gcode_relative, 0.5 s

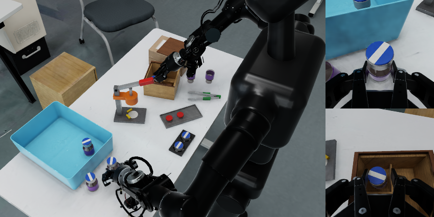R 506 -158 81, 60 23 -77, 29 -95 -5, 47. L 413 307 26, 70 -32 -64, -42 -91 0, 43. Camera -55 756 1068, 33 -58 -75, -86 -50 1

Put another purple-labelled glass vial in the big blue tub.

T1 G91 G1 X-18.7 Y1.8 Z39.8 A-1.2 B-0.2 C2.8 S56.3
T2 G91 G1 X-4.6 Y-20.3 Z32.9 A0.1 B-1.3 C-3.2 S0.0
